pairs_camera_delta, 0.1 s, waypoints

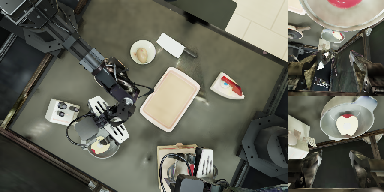R -153 119 633, -57 54 61, 61 78 -13, 53. L 70 195 538, -68 -6 73, -17 98 -7, 53. Camera 773, 0 -14 -99

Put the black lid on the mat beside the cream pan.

R: position x=+14 y=-45 z=+8 rotation rx=+4.6 ry=+4.9 rz=-2.7 grip=+1 | L: position x=-57 y=-26 z=+17 rotation rx=-1.6 ry=+3.5 rz=+2.1 grip=+1
